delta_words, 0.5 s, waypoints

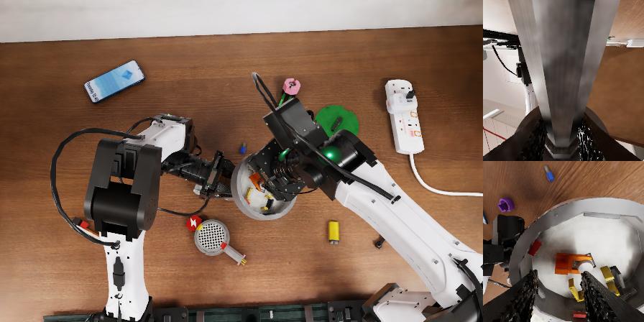R 28 707 239, -43 89 17, 60 42 -68, 40. L 0 802 238, 93 16 -33, 34 0 94, 30. Camera 906, -1 94 35, 100 1 0

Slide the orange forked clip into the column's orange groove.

R right 7 down 12 near 7 tipnear 1 tipright 1 open 7 L tipaway 0 close 14
